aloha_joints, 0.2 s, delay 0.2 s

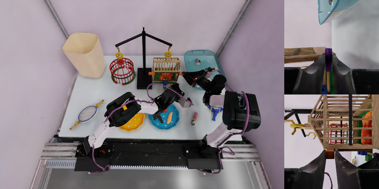R joints -9 99 37 62 -48 89, 404 -218 205, 78 63 2, 2 1 -100, 14. L joints -59 135 83 39 -15 77, 383 -190 110, 70 -68 -20, -25 3 -97, 11. Camera -123 9 849, 51 3 -86, 1 -100 -3
[-1.038, 2.360, 1.441, 0.684, -0.258, 1.350, 0.13, -0.166, 1.724, 0.637, 1.084, -0.836, 1.555, 0.16]

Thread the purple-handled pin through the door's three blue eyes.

[-1.041, 2.355, 1.442, 0.703, -0.273, 1.353, 0.00, -0.161, 1.719, 0.632, 1.088, -0.826, 1.549, 0.00]
